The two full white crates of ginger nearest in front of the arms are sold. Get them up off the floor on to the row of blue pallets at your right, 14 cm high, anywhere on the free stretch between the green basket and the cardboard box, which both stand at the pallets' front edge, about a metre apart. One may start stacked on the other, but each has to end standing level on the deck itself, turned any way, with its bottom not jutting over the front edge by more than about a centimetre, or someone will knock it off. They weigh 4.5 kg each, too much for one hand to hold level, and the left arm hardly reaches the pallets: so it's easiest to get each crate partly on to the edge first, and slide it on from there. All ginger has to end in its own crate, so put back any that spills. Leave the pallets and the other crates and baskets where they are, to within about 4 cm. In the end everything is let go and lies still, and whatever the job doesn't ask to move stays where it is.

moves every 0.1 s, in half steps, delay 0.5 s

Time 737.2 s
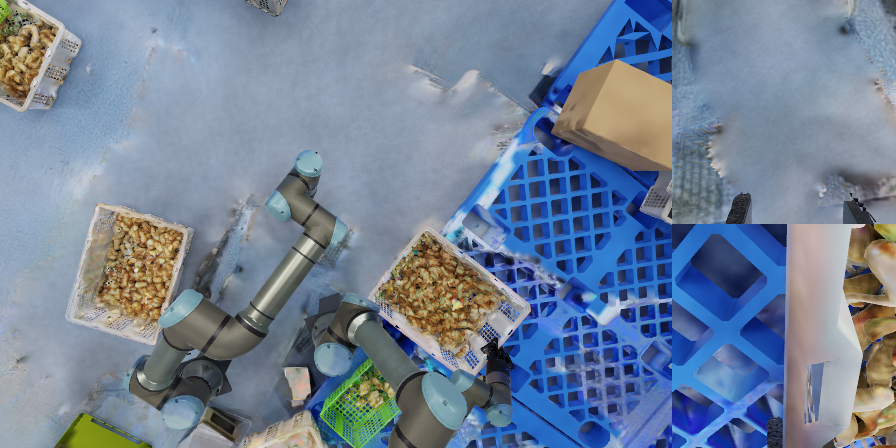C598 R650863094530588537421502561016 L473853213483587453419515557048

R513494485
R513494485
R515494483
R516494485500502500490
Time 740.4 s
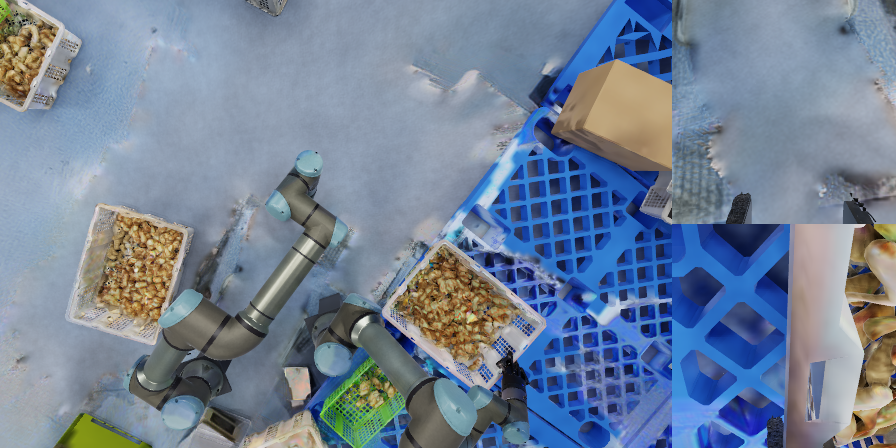C598 R663861081531588537422501562016 L473853213483587453419515557048

R513496485
R516498485
R516500485
R515500486
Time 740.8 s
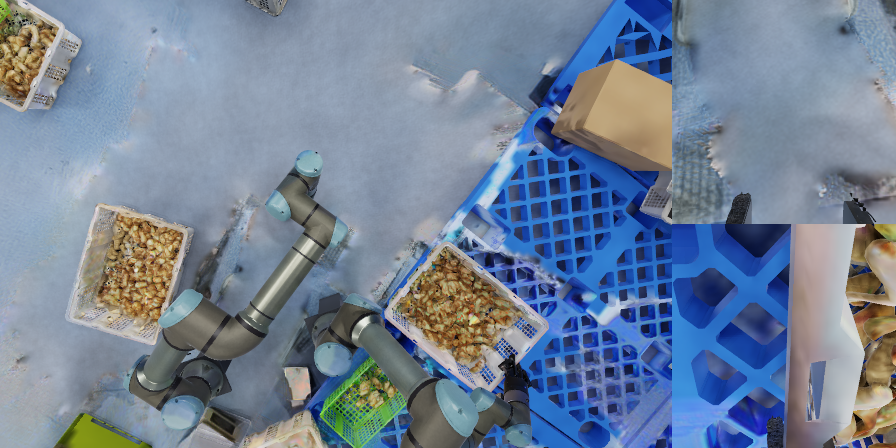C598 R665861079531588537422502562016 L473853213483587453419515557048

R513500485500500500490
R513500485
R511500488
R510500490
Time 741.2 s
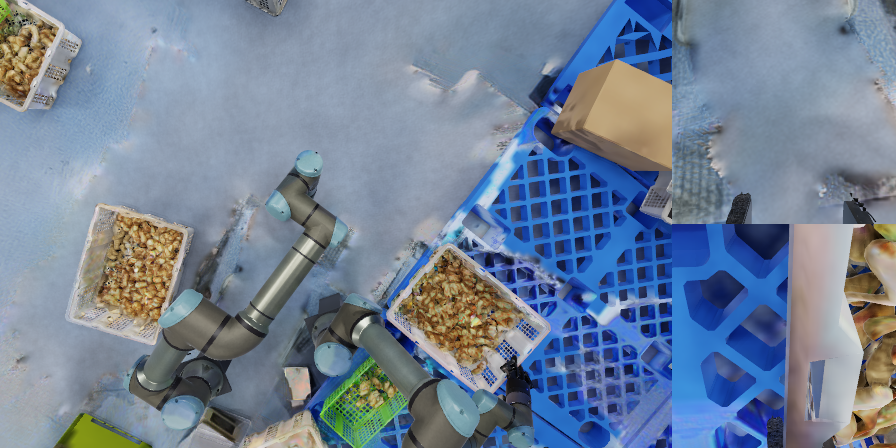C598 R667861077531588536422502563016 L473853213483587453419515557048

R510500490501502498490
R511500488
R510498490
R511498491
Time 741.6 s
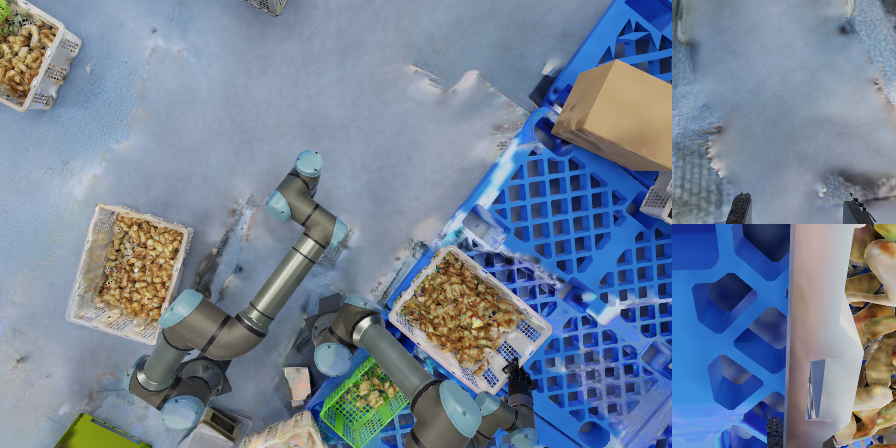C598 R669862076530588536422501563016 L473853213483587453419515557048

R510498490500500500490
R510498490
R510498490
R509498492
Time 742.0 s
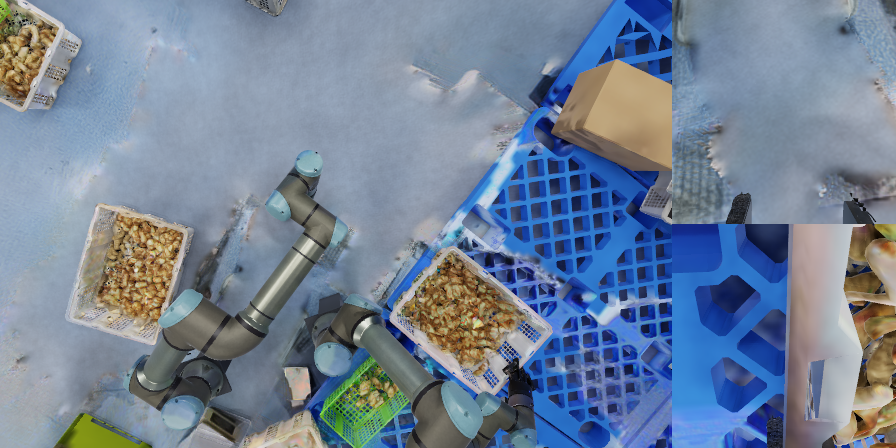C598 R670862075531588537423500563016 L473853213483587453419515557048

R509498492
R509496492
R510498490
R507496490
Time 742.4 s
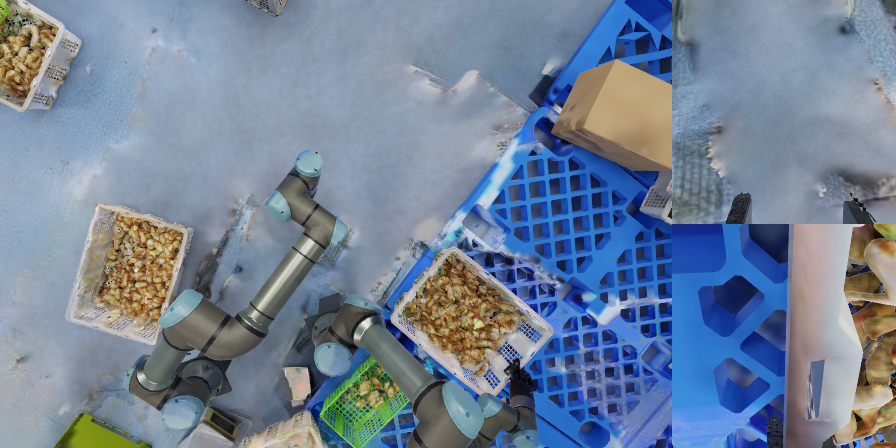C598 R671863074530588537423499563016 L473853213483587453419515557048

R506496492
R508496493
R509496492
R510496490
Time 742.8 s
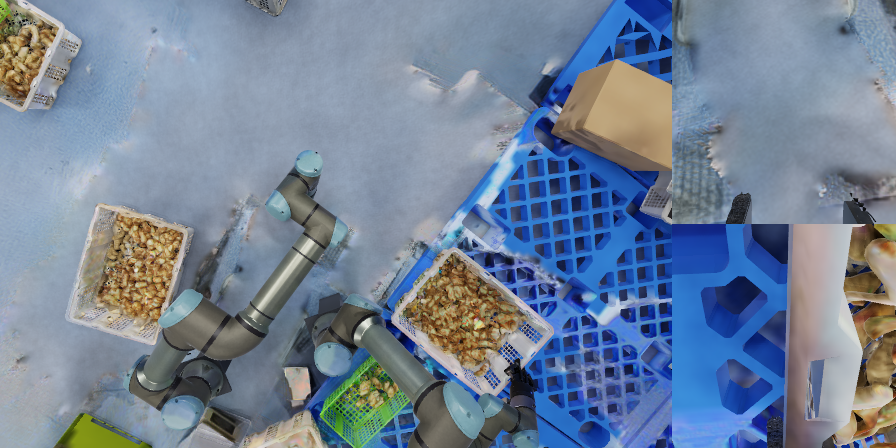C598 R671863074530588537423499563016 L473853213483587453419515557048

R510496490
R509496492
R508496493
R505496494
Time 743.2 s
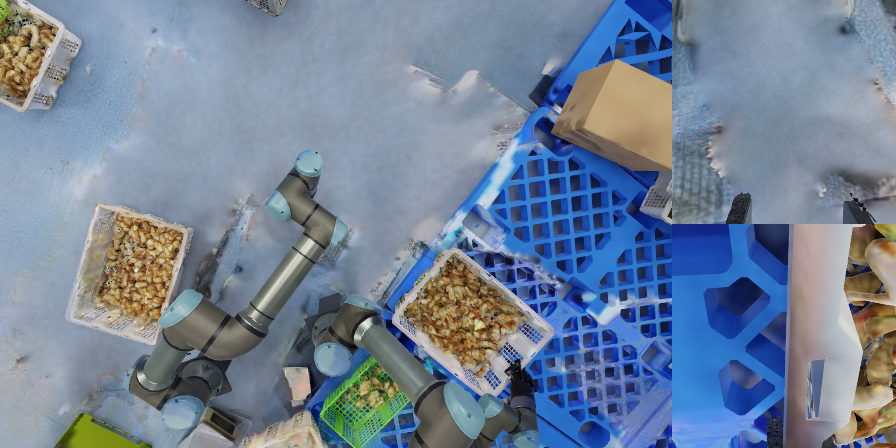C598 R672863073530588537423499563016 L473853213483587453419515557048

R505496494
R505494494
R505494494
R505494494
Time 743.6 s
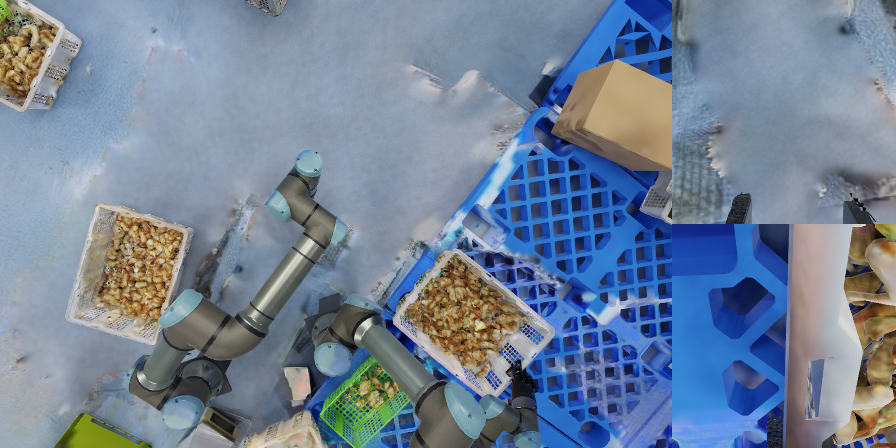C598 R673864073530588537423499563016 L473853213483587453419515557048

R505494494
R504494495
R506496495
R506496495500500500490
R506498495
R505500494
R504502495
R504502495
R505502496500500500490
R506504495
R505504494
R504502495502500501490
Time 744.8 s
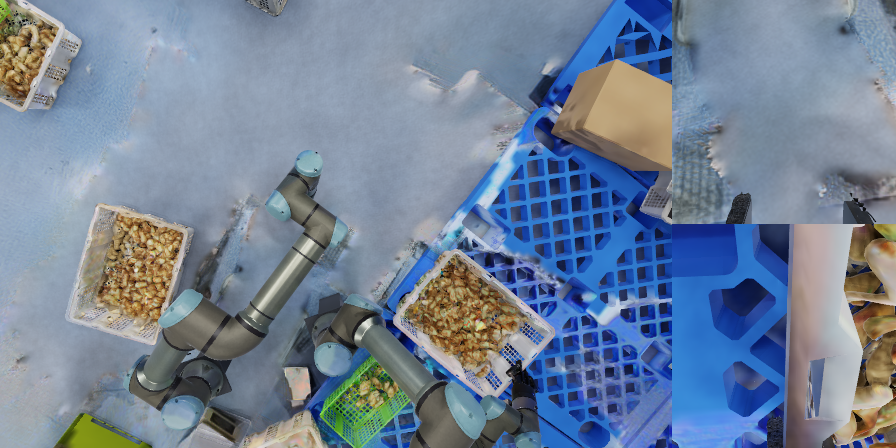C598 R673864072529588538423499563016 L473853213483587453419515557048

R504502495
R504502495
R505502496
R505502496
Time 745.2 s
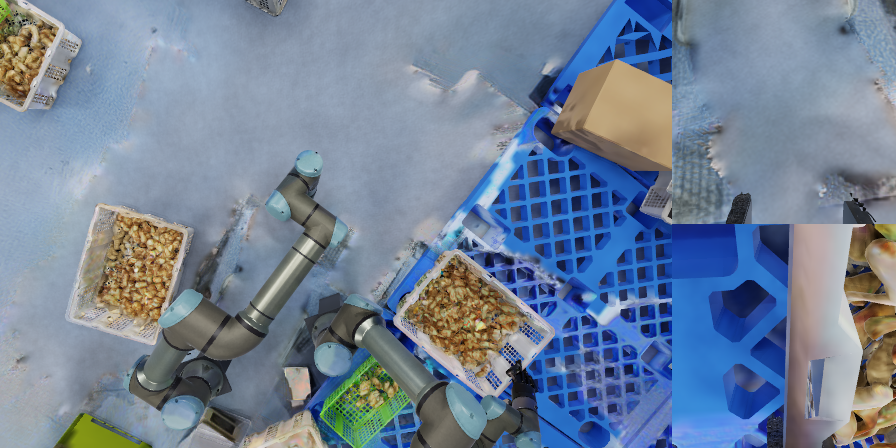C598 R673865072529588538423498563016 L473853213483587453419515557048

R505504496
R504504495
R504504495500500500490
R500500500
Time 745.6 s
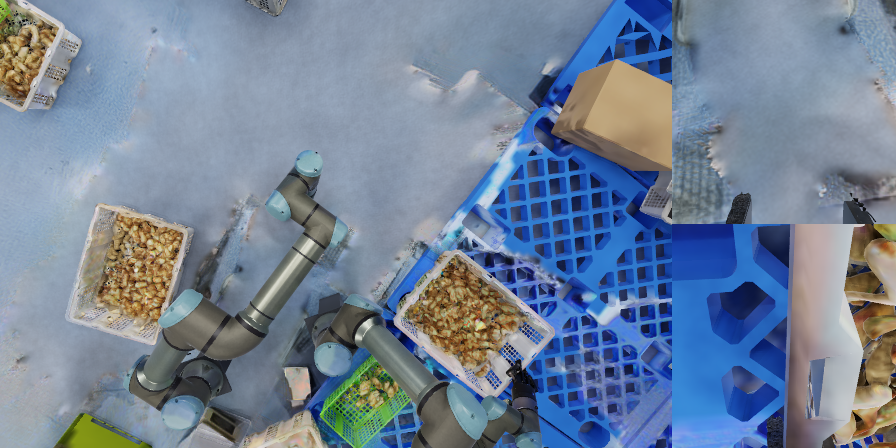C598 R673866072528588539423497563016 L473853213483587453419515557048

R500500500
hold
hold
hold
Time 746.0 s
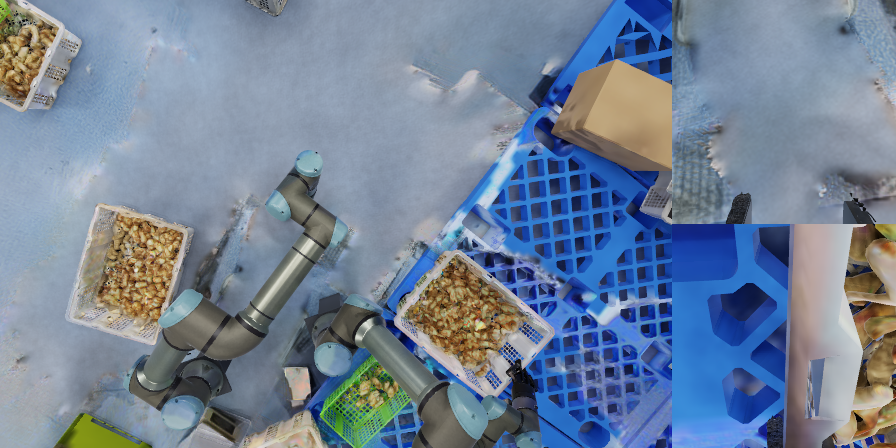C598 R674866072528588539423497563016 L473853213483587453419515557048

R500498500500500500532
R500498500500500500532
R500494500500500500532
R498494499500500500523
R498484499500500500510
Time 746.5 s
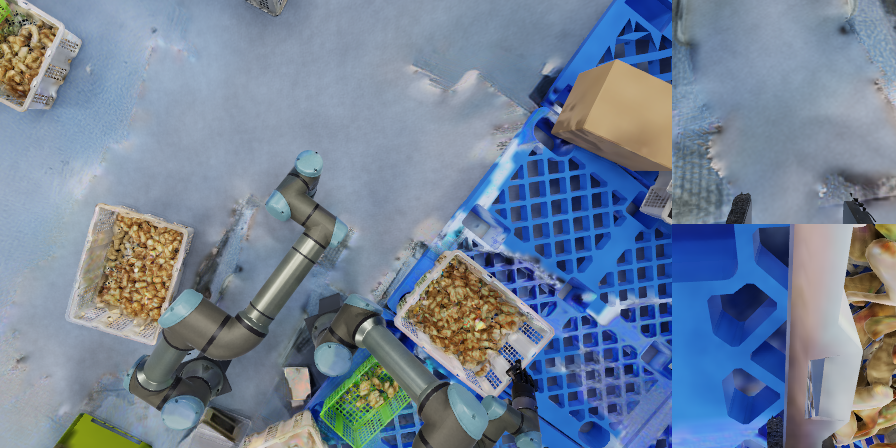C598 R674867072528588539423497563016 L473853213483587453419515557048

R498476499
R497460500
R499448502
R500424500
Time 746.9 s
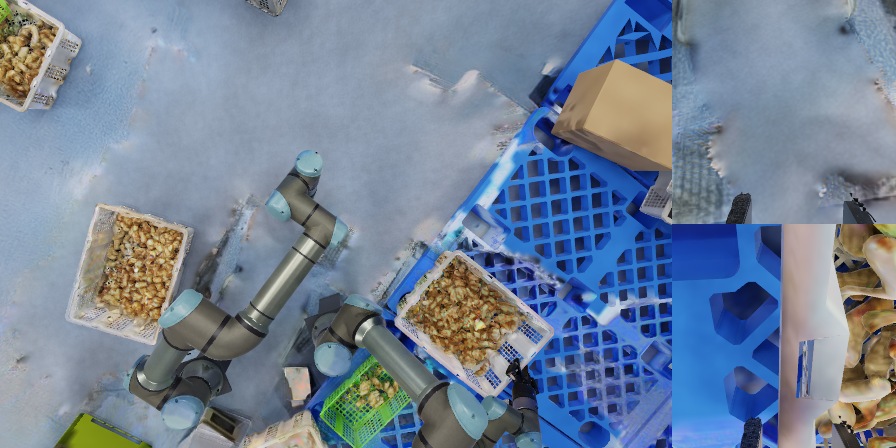C598 R674866072528588539423497563043 L473853213483587453419515557048

R500408500
R500396500
R497396500
R499398502
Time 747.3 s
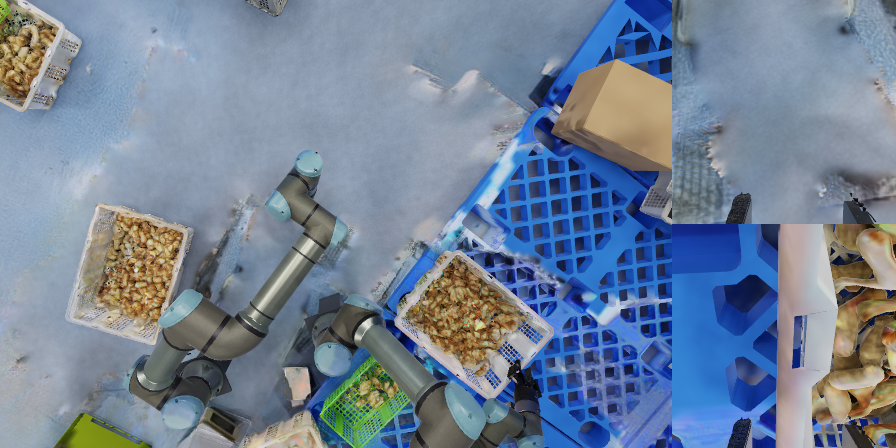C598 R674860072528588539423497563047 L473853213483587453419515557048

R499398502
R500436500
R499472502
hold
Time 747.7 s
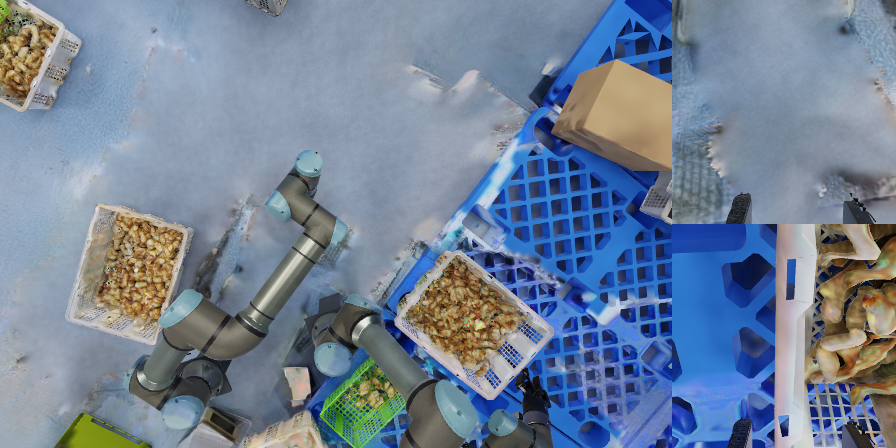C598 R674844072528588539423497563047 L473853213483587453419515557048

R499504502
hold
hold
R499504502
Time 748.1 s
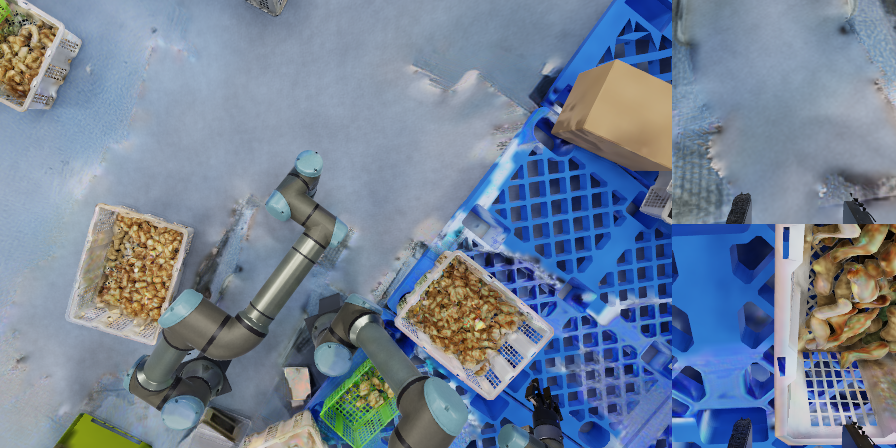C598 R674828072529588539423498563047 L473853213483587453419515557048

R498506506500502503500
R498510513498506506500
R498512523499510509500
R499516532497512510500
R498518536496514512500
R496522542495518514500
R495526548494522515500
R493528554494524515500
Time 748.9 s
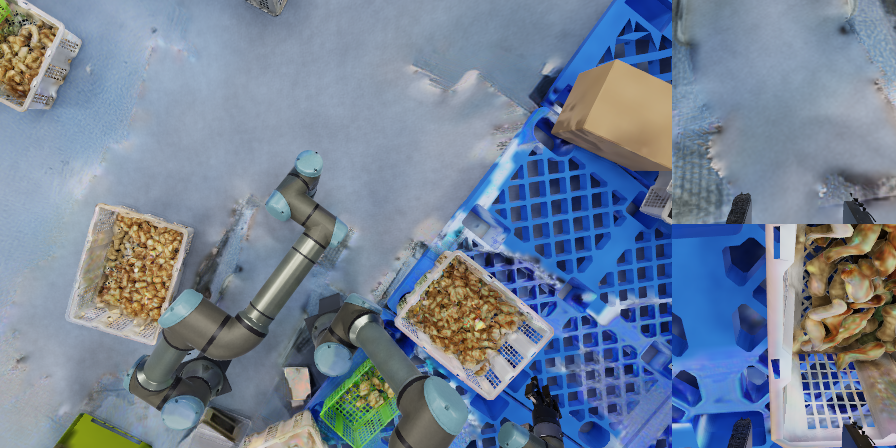C598 R673830073527589538424495565047 L473853213483587453419515557048

R493528557493526517500
R491528560491530516500
R490528565489532515500
R486530567489534515500
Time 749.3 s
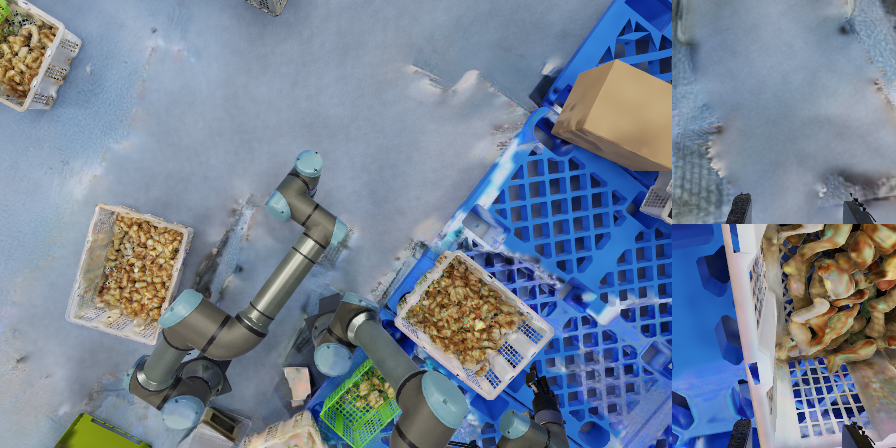C598 R673833080523591533431491572047 L473853213483587453419515557048

R488526568488536513500
R486524567487538511500
R485526568484540508500
R480524567485540507500
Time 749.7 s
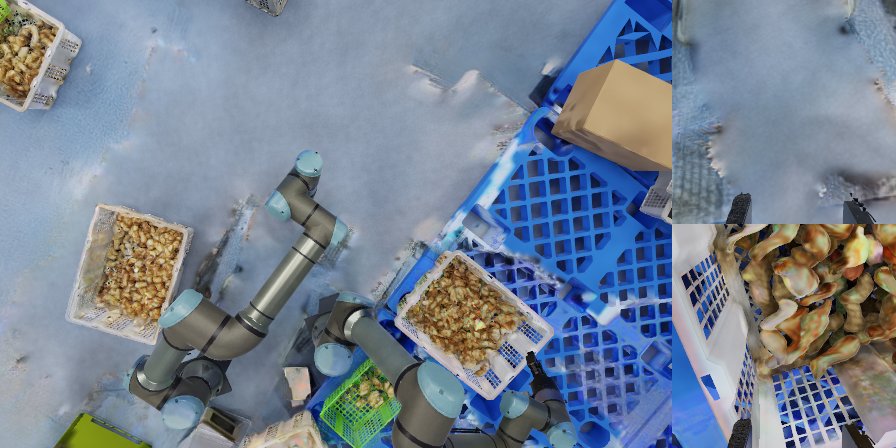C598 R671839091518595525446488583047 L473853213483587453419515557048

R480520567485542504500
R479520566486542499500
R479516566485542497500
R477514565486542495500
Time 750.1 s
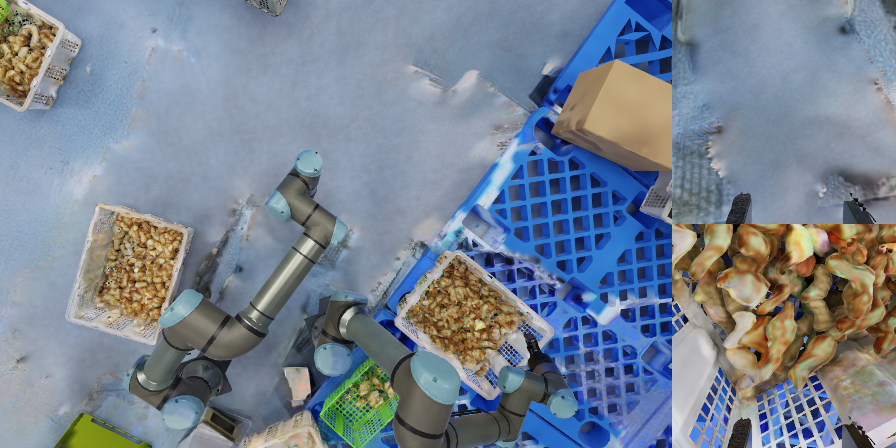C598 R669843102515598515464491593047 L473853213483587453419515557048

R477510562487540491500
R476508559488540489500
R476504557488538486500
R477500555491538486500
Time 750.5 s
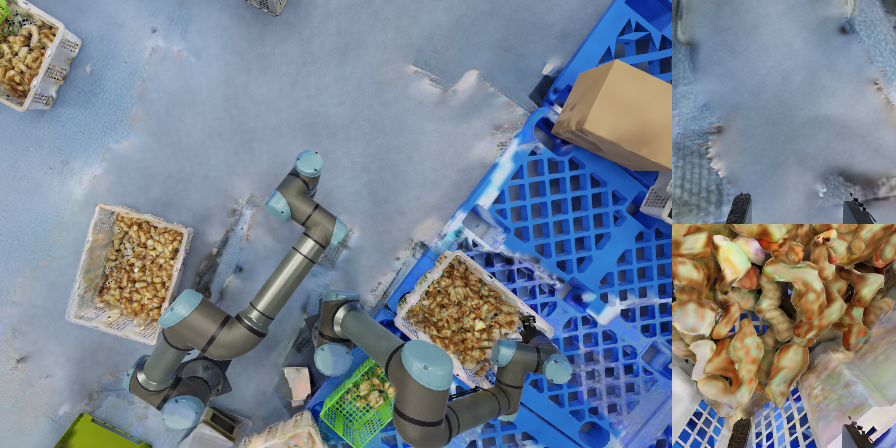C598 R665848114515599502490499600047 L473853213483587453419515557048

R477500552492536484500
R477498548493534482500
R478496543493532482500
R479496542496530482500
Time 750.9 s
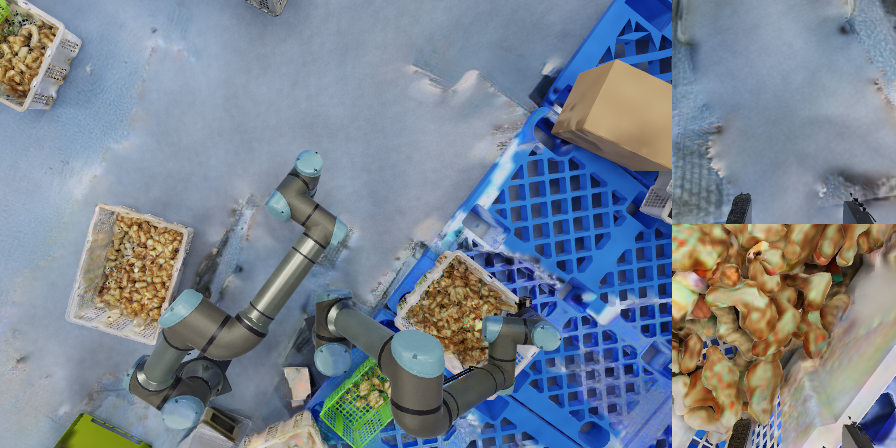C598 R660851127518598488519508598047 L473853213483587453419515557048

R480494537497528483500
R481494533497524483500
R484492528498520486500
R488494523498516486500
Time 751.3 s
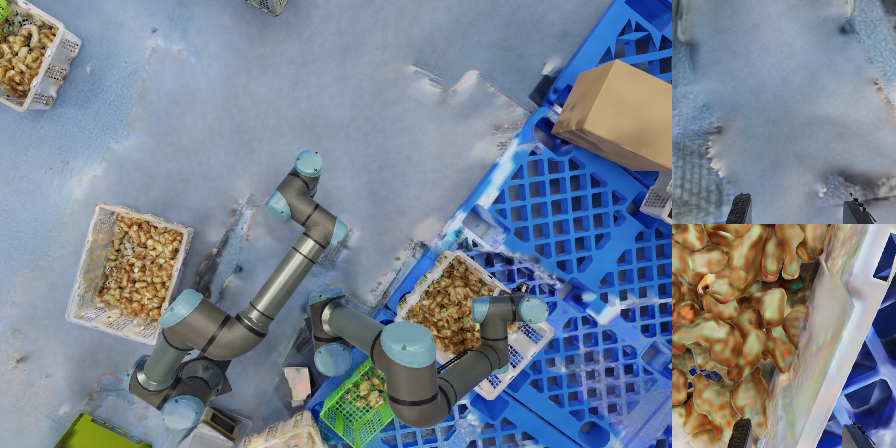C598 R656851136524595478542510590047 L473853213483587453419515557048

R490494520500514490500
R492494514499510492500
R496496509501506496500
R499496504
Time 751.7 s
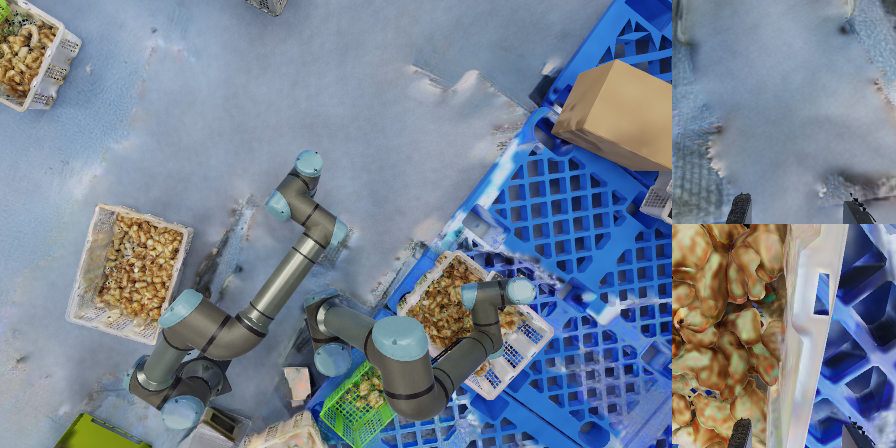C598 R652851143529591472557507582047 L473853213483587453419515557048

hold
hold
hold
hold
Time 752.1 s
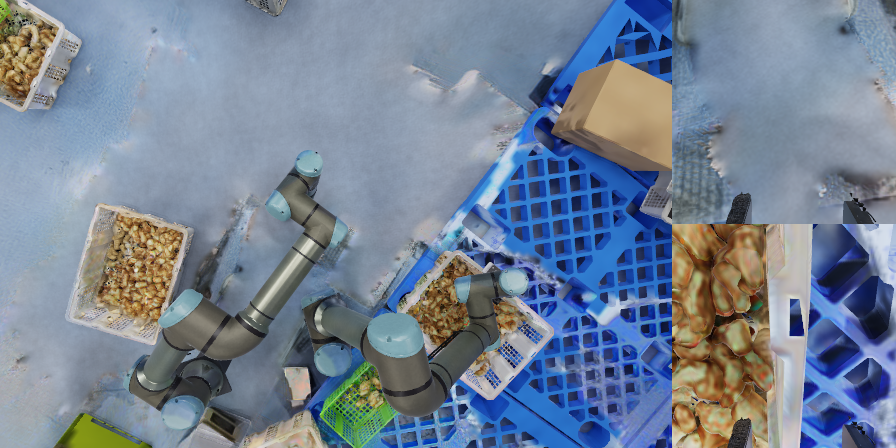C598 R650850146532589469564504577047 L473853213483587453419515557048

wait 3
R510524490
R531580468
R546632444
R537628446
R518570469
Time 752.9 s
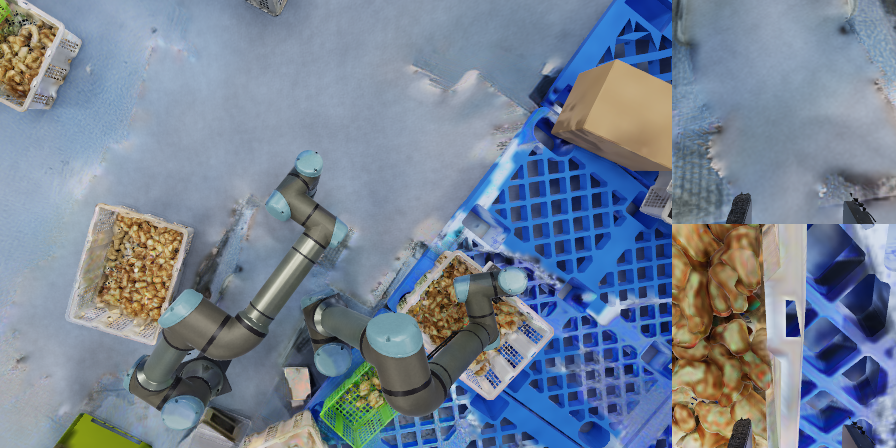C598 R650850146532589469564503576047 L473853213483587453419515557048

R504520491
hold
hold
hold
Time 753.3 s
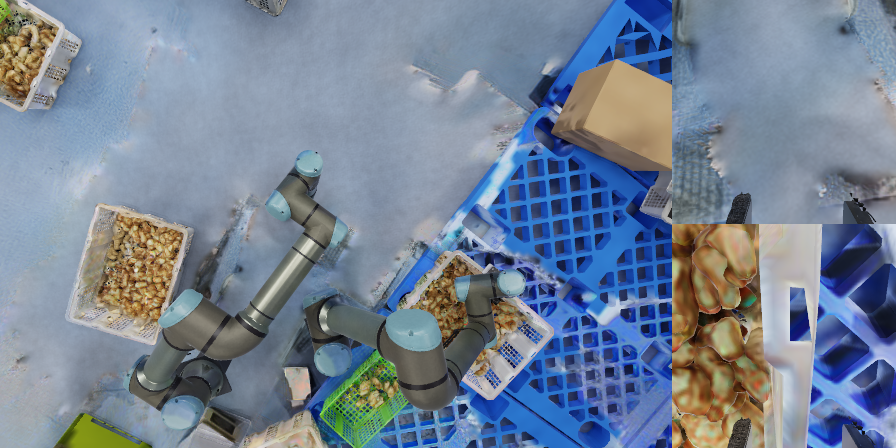C598 R655864141533589469564503576047 L473853213483587453419515557048

R501502498500502500460
R501502498500502500460
R501502498500502500460
R498502499500500500469
R498502496499500502484
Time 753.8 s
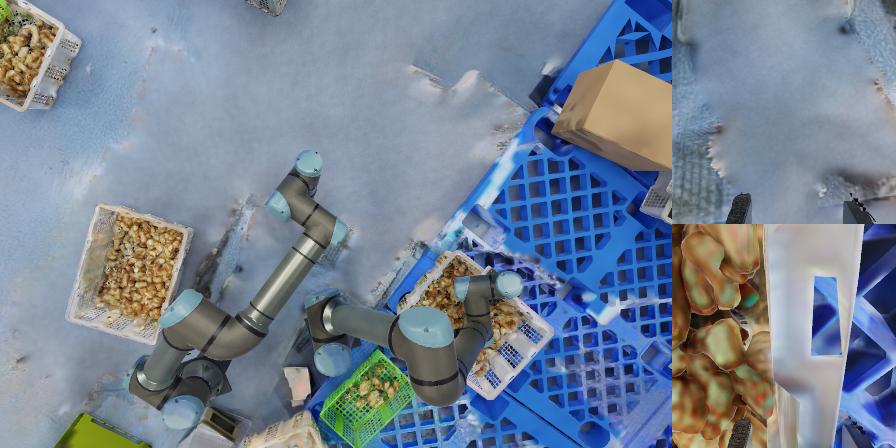C598 R657870138533589469564503577047 L473853213483587453419515557048

R498502496499500502484
R497502498499500502484
hold
hold
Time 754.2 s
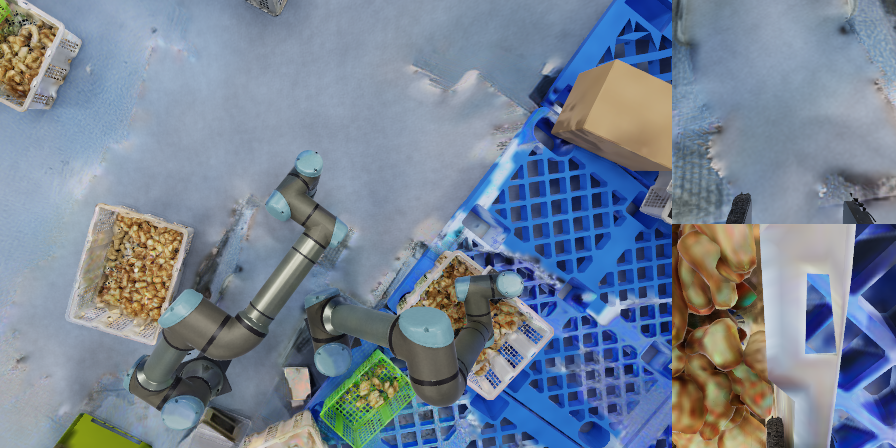C598 R657870138533589469565503576016 L473853213483587453419515557048

hold
hold
hold
hold
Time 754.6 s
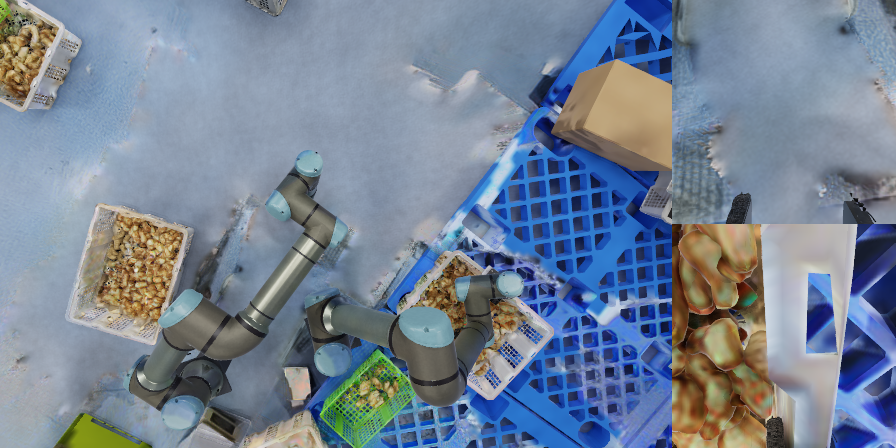C598 R657870138532589469565503576016 L473853213483587453419515557048

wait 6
R498498496
R498496496
R496490495501500498490
R496486495
R495480494502500497490
R496478495502502497490
R496478495504502495490
R500482497
R504486501502500497490
R506490505
R510490507
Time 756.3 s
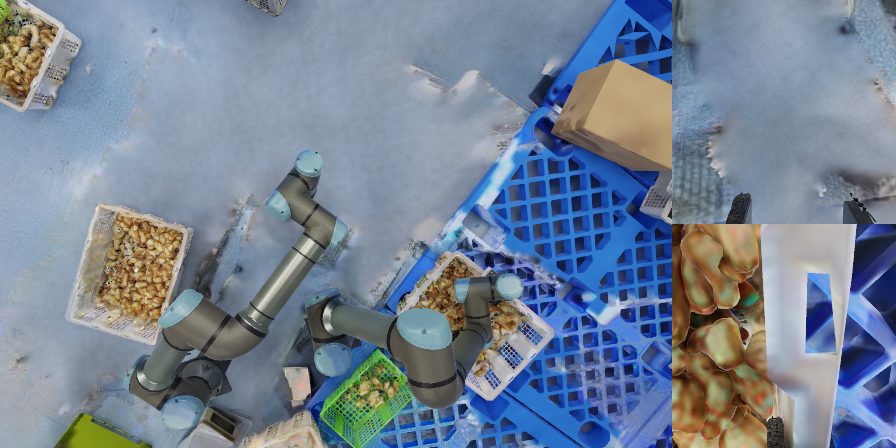C598 R656868138533589470564502576016 L473853213483587453419515557048

R511488508
R513486512504500495490
R513486512
R513486512
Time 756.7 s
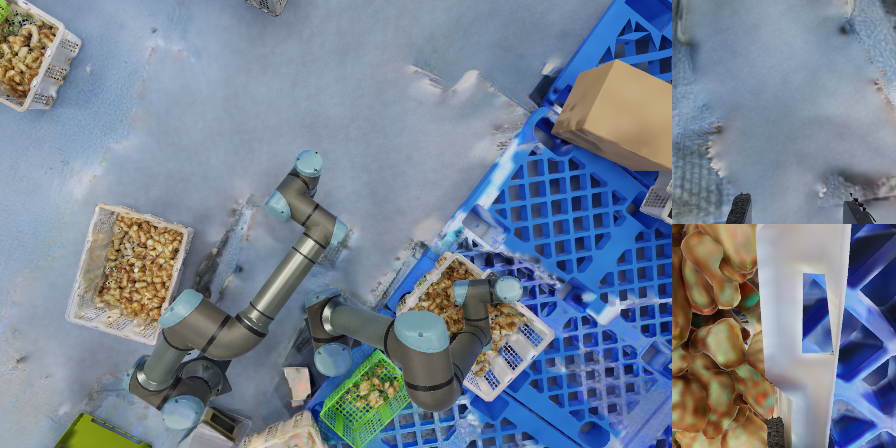C598 R655866137534589471565500576016 L473853213483587453419515557048

R515484511
R516486512
R515488511
R515490511
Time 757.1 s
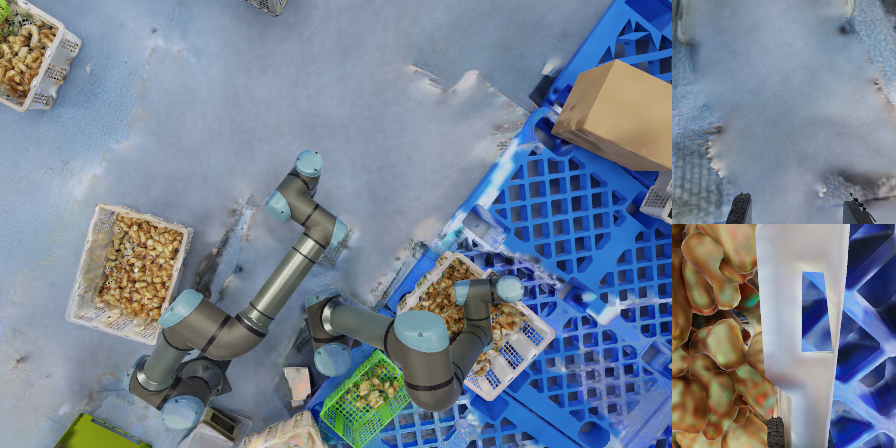C598 R656866138534590471565500576016 L473853213483587453419515557048

R513490512
R515490513
R513488512
R515488511
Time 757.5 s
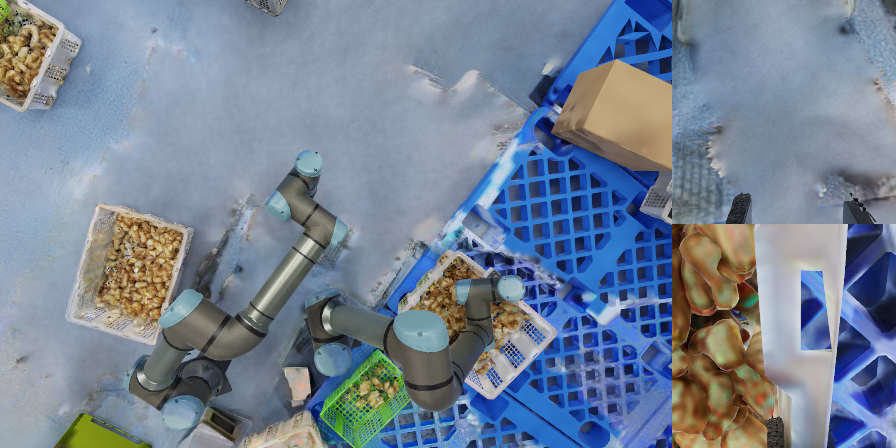C598 R657865139534590472565499576016 L473853213483587453419515557048

R515490511
R516490512
R513490512
R513488512
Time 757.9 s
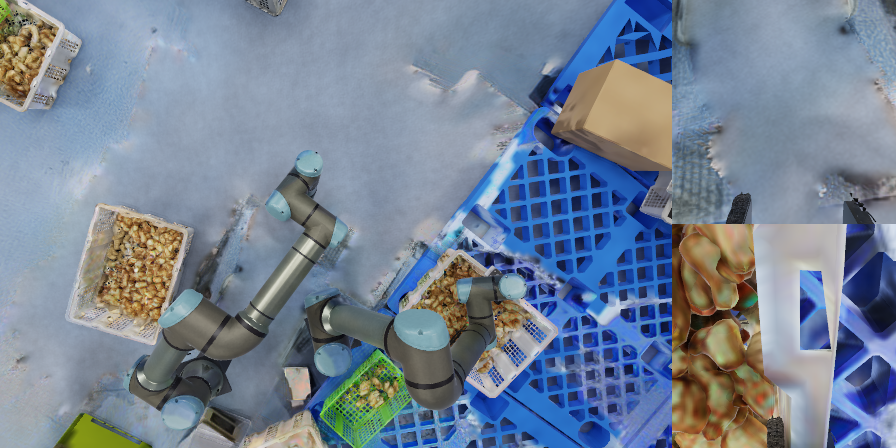C598 R658865141534590472565499576016 L473853213483587453419515557048

R513490512
R515490513
R513490512
R513490512
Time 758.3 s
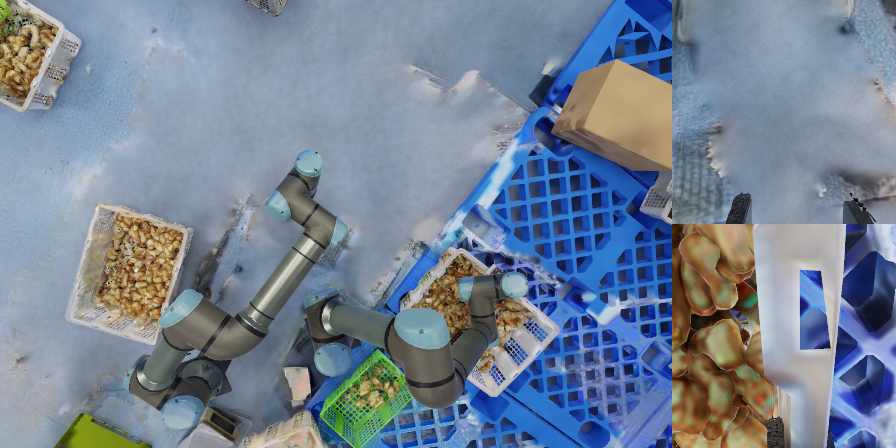C598 R659865142534590472565499576016 L473853213483587453419515557048

R513490512
R515490513
R515488513
R515488511
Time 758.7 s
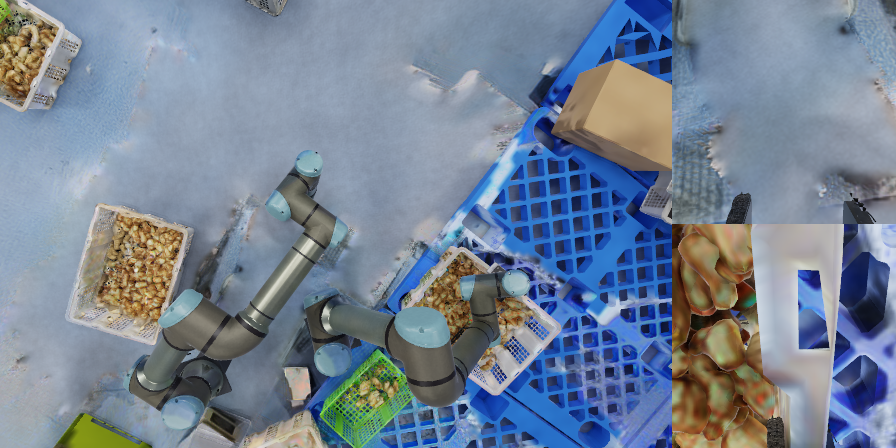C598 R660865143534590472565499576016 L473853213483587453419515557048

R513488512
R513490512
R515490513
R516490512
